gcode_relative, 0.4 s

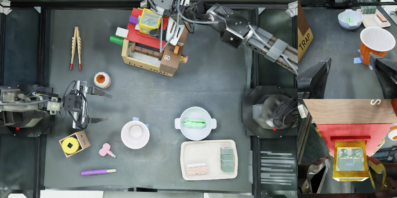R 281 -14 209, 21 68 -70, -96 30 0, 64. L 9 134 146, -8 -93 -36, -100 7 5, 64. Camera -8 -1 910, 6 0 -100, 1 -100 0

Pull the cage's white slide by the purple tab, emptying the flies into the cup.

T1 G91 G1 X0.2 Y-0.7 Z0.2
